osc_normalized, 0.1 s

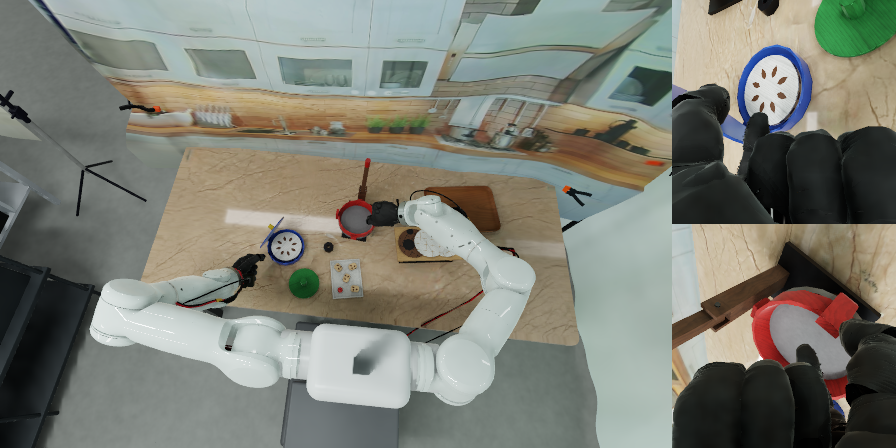R 518 -70 146, 20 -1 -98, -25 -97 -4, 28, tips -29 -115 187, -11 -156 200, -24 -119 108, -11 -113 98, 0 -120 88. L 328 333 146, 63 -76 -19, 7 29 -95, 21, tips -39 137 199, -31 159 193, -32 128 106, -16 126 95, -5 130 83. Camera -38 54 1332, 40 2 -92, 9 -100 1

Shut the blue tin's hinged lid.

[-0.003, -0.013, 0.014, -0.004, 0.059, -0.098, 0.28, -0.008, 0.007, 0.002, 0.000, 0.000, 0.000, 0.000, 0.000, 0.000, 0.000, 0.000, 0.000, 0.000, 0.000, 0.000, 0.003, 0.015, 0.043, 0.021, -0.060, -0.083, 0.47, 0.000, 0.000, 0.000, 0.000, 0.000, 0.000, 0.000, 0.000, 0.000, 0.000, 0.000, 0.000, 0.000, 0.000, 0.000]
